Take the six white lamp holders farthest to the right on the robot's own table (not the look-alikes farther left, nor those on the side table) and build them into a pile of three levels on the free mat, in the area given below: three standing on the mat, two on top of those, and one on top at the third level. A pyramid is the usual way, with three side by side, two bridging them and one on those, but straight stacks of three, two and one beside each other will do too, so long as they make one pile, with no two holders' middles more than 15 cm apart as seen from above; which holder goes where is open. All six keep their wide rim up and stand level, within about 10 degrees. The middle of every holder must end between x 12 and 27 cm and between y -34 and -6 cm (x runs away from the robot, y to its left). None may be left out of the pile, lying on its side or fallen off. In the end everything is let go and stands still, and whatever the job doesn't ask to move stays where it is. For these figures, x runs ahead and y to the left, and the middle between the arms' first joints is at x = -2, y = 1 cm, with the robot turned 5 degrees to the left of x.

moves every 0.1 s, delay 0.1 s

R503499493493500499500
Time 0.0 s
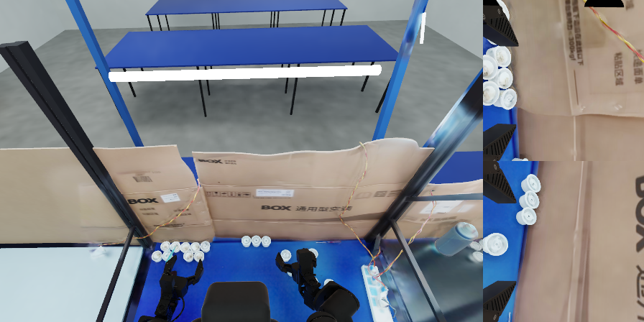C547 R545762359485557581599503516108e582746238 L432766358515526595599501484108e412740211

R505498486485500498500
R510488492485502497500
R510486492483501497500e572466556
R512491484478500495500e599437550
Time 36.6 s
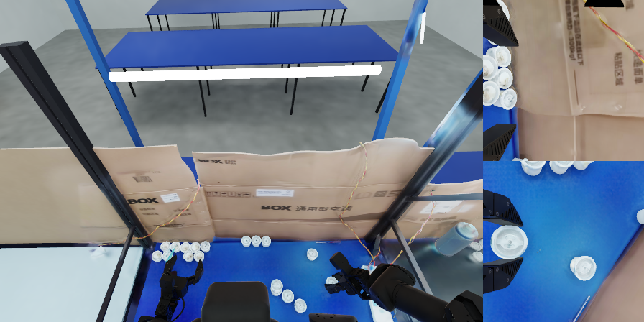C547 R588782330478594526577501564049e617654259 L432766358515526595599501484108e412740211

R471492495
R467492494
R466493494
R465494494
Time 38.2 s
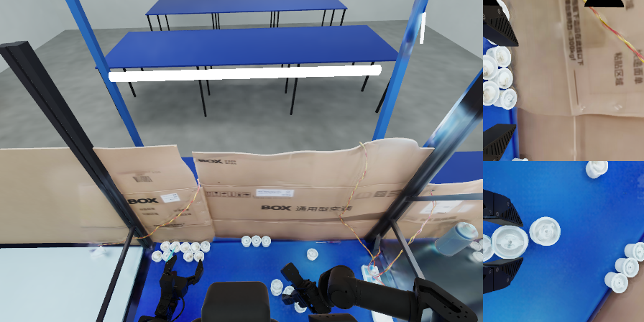C547 R540779319477594526576500565049e623681273 L432766358515526595599501484108e412740211

R501507499500500499524
R500503498500500500524
R500500499499500500520
R500499498499500500509
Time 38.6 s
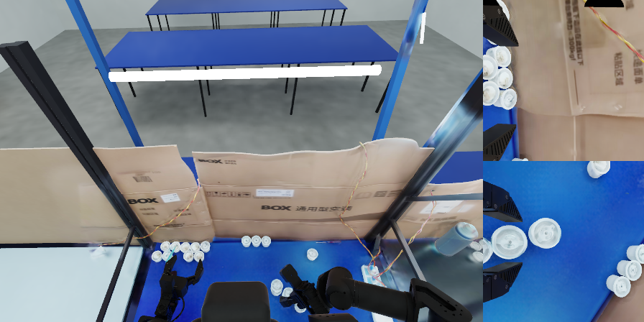C547 R540781318478594526576500565069e622683273 L432766358515526595599501484108e412740211

R500487502
R501476503
R513471518502500500500
R524471531503500501500
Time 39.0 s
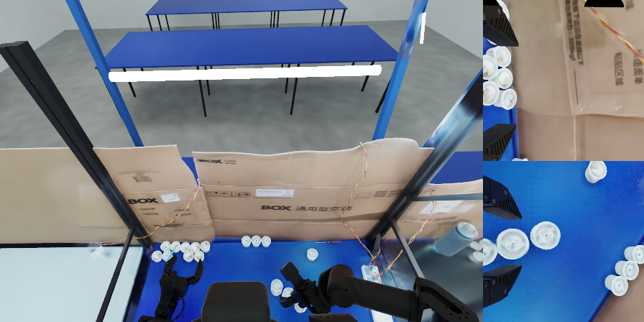C547 R540774320476594525576502565071e622678272 L432766358515526595599501484108e412740211

R531485537504501500500e497468489
R530499535503501499500
R527507528501501500500
R517505519
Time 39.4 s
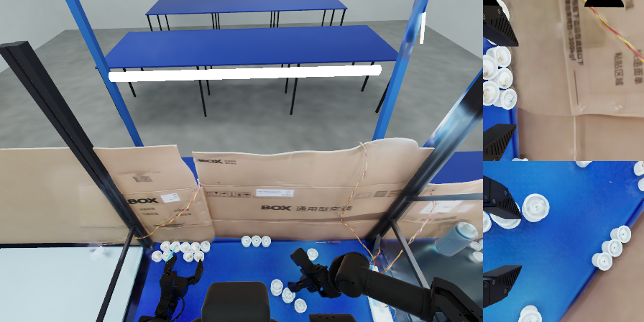C547 R551770334475593529576500565071e622670269 L432766358515526595599501484108e412740211

R517506518
R520508523501500501500
R524509529
R517507516
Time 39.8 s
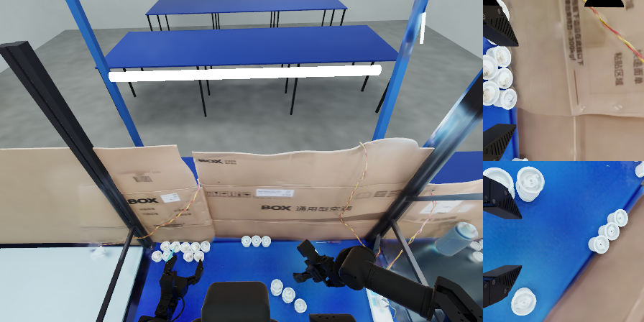C547 R558773343474592530576500565071e622671269 L432766358515526595599501484108e412740211

R515506517500501501500
R519508523
R525509529502501501500
R515506518e500506504
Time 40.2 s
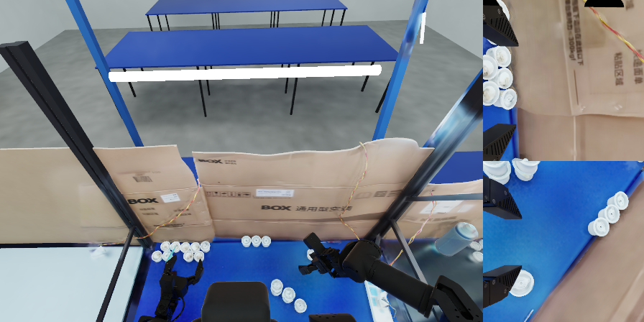C547 R565775352473591531576500565071e622674271 L432766358515526595599501484108e412740211

R515508515
R514509518
R516508520501501501500
R512506516
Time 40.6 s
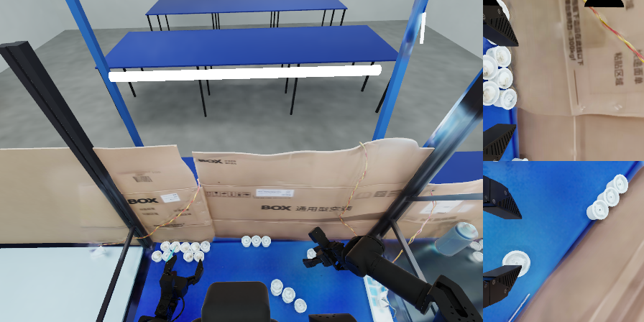C547 R571778359473591532576500565071e622678272 L432766358515526595599501484108e412740211

R511506511
R506504506
R504505505
R504506504
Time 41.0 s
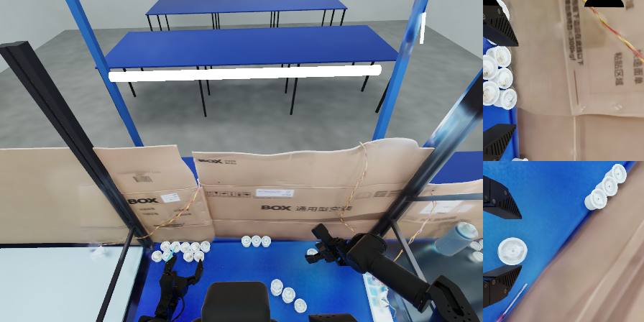C547 R574779363473590533576500565071e622681273 L432766358515526595599501484108e412740211

R504507504
R504507504
R504507504
R504506504
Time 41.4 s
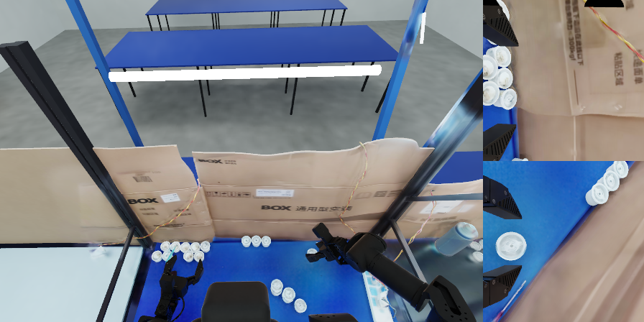C547 R576781365472590533576500565071e622684274 L432766358515526595599501484108e412740211

R503505503
R501503501
R501502500
hold
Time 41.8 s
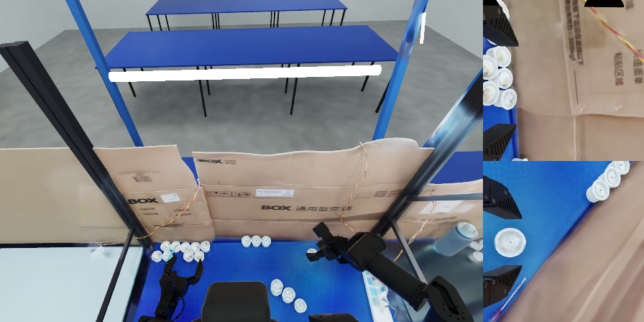C547 R576782366472590533576500565071e622685275 L432766358515526595599501484108e412740211

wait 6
R500508500
R499515501
R498519500
R499518500
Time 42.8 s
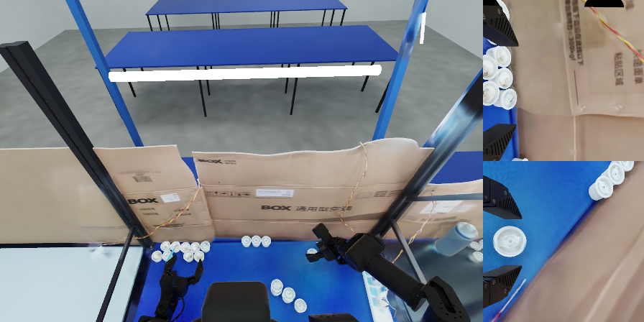C547 R576787366472590533576500565071e622688275 L432766358515526595599501484108e412740211

R500513499501500501490
R500508499500500501490
R503504498500500499474
R501500500500500500479
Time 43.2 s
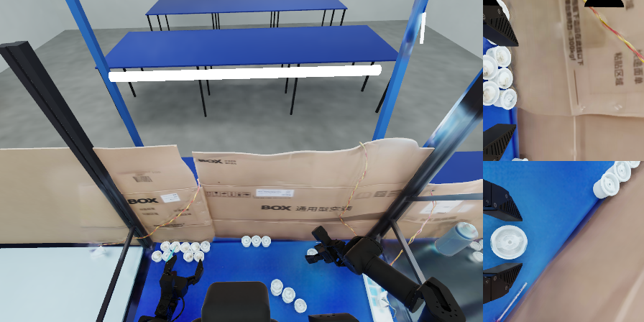C547 R576791366472590533576500565059e622690276 L432766358515526595599501484108e412740211

R499498500500500500481
R500498500500500500490
R500492500500500500482
R500487500500500500482
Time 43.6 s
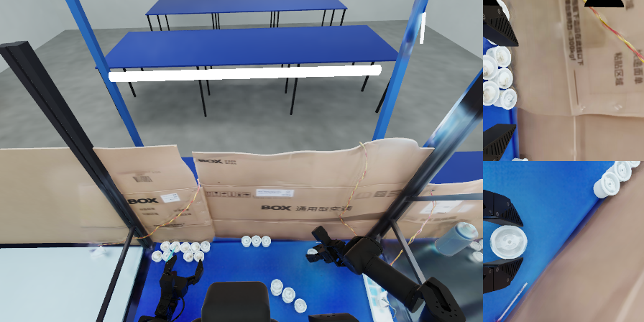C547 R576790365472590532576501565048e622689275 L432766358515526595599501484108e412740211

R501478502501500500482
R500473502
R501481502
R500492502
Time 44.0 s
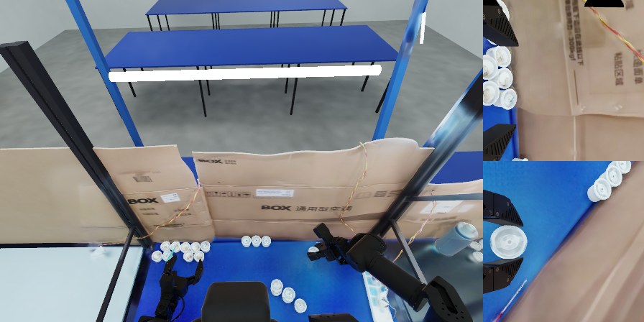C547 R577782366472590533577500564048e622685275 L432766358515526595599501484108e412740211

R499498500
R499498500
hold
hold
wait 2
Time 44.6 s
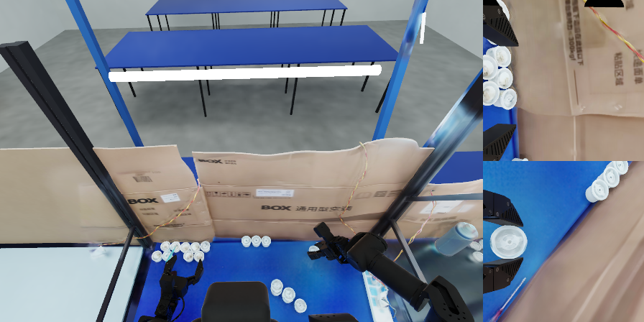C547 R576782366472590533576500565048e622683274 L432766358515526595599501484108e412740211

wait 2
R492496495
R485491489
R478489483
R475490480
R472491479
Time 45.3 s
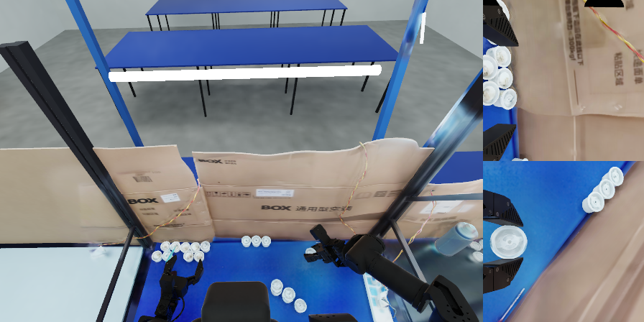C547 R568778360472590533577500564048e622680273 L432766358515526595599501484108e412740211

R472491479
R472490479
R472491478
R483494488
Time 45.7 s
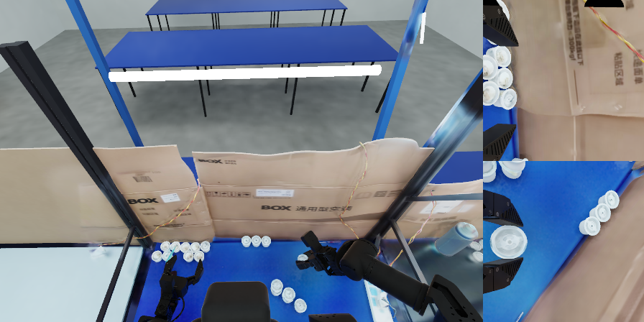C547 R557774351472590533577501564048e622678272 L432766358515526595599501484108e412740211

R483494488
R478492484
R469490478
R481494488
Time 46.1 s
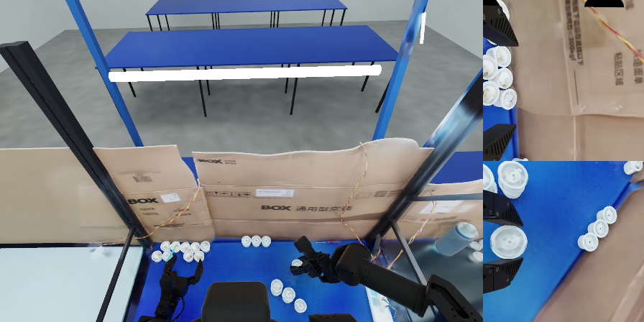C547 R549772344472590533577500564048e622678272 L432766358515526595599501484108e412740211

R481494488
R477492484
R468490478
R480493488
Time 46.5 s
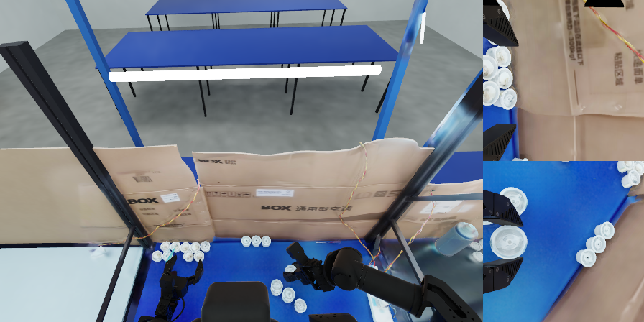C547 R541769337473590533577500564048e622682274 L432766358515526595599501484108e412740211

R480495488
R476495484
R468494479
R475503485
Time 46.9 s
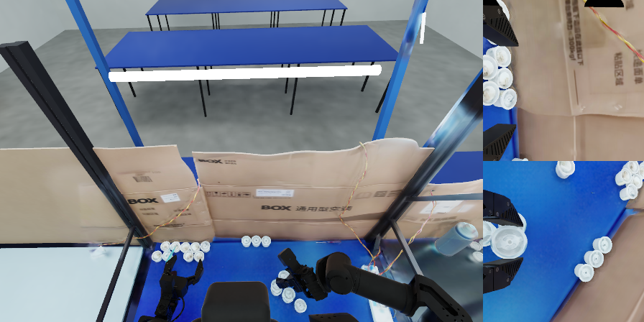C547 R532767330473590533577500564048e621690277 L432766358515526595599501484108e412740211

R482512489
R491515492e495523503
R495512495e497516500
R499506499499500500524
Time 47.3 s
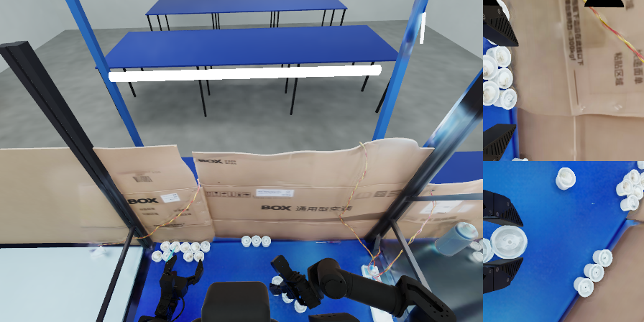C547 R528771328471590533576500565048e620698279 L432766358515526595599501484108e412740211

R501502500499500499524
R501500501500500500520
R500498501501500500509
R501490500500501499516
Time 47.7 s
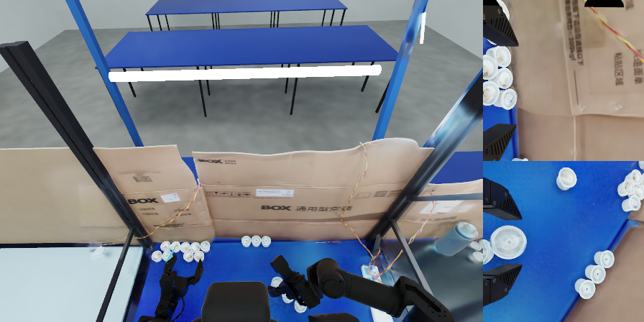C547 R528771328472590533576500565070e620699279 L432766358515526595599501484108e412740211

R500482499500500500514
R499472504501500501526
R501467503501500500520
R501471505502500499521
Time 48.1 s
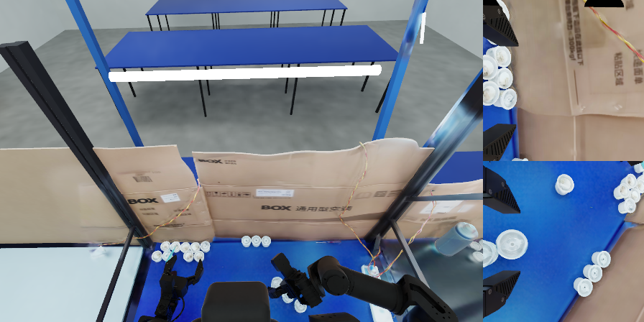C547 R528762326471591531576502564094e620697280 L432766358515526595599501484108e412740211

R501477505502500499513
R499487504501500500507
R500495505
R500500502
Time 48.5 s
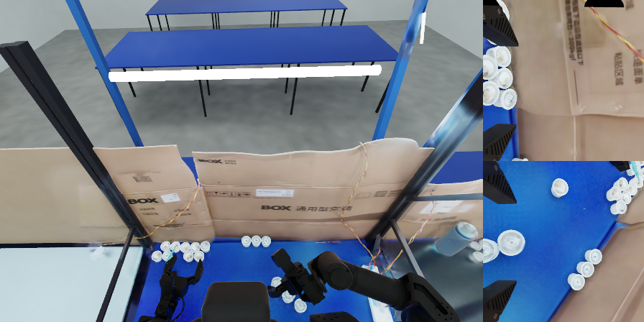C547 R528756327472590533576500564107e620696282 L432766358515526595599501484108e412740211

hold
hold
hold
hold
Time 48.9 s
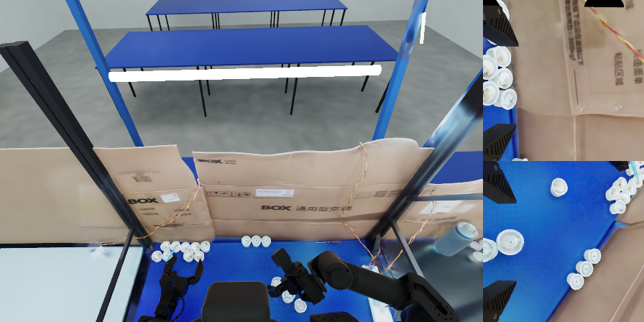C547 R528756328472590533576500564107e620696282 L432766358515526595599501484108e412740211

hold
hold
hold
hold
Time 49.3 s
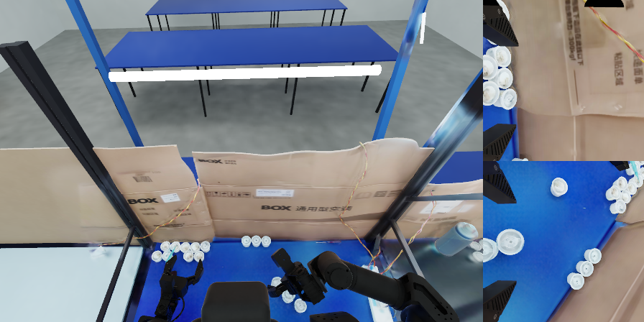C547 R528756328472590533577500564107e620696282 L432766358515526595599501484108e412740211

hold
hold
hold
hold
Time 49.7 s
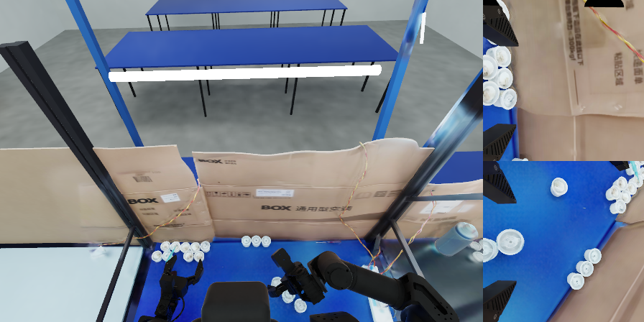C547 R528756328472590533577500564107e620696282 L432766358515526595599501484108e412740211

done
